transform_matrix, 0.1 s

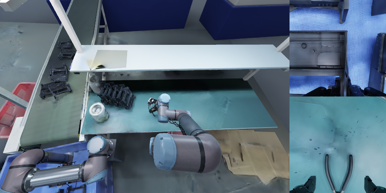R 340 -137 56, 18 10 -98, -47 88 0, 88. L -179 734 -446, 14 3 -99, -22 98 0, 13. Camera -127 -23 1032, 53 -1 -85, 3 -100 2
right matrix: -0.863 -0.471 0.182 0.340 -0.461 0.882 0.097 -0.137 -0.206 0.000 -0.979 0.056; gripper: 0.088
left matrix: -0.966 -0.220 0.135 -0.179 -0.218 0.976 0.029 0.734 -0.138 -0.001 -0.990 -0.446; gripper: 0.013

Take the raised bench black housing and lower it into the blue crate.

right matrix: -0.863 -0.471 0.182 0.341 -0.461 0.882 0.097 -0.137 -0.206 0.000 -0.978 0.056
left matrix: -0.966 -0.219 0.135 -0.179 -0.217 0.976 0.028 0.734 -0.138 -0.002 -0.990 -0.446; gripper: 0.005
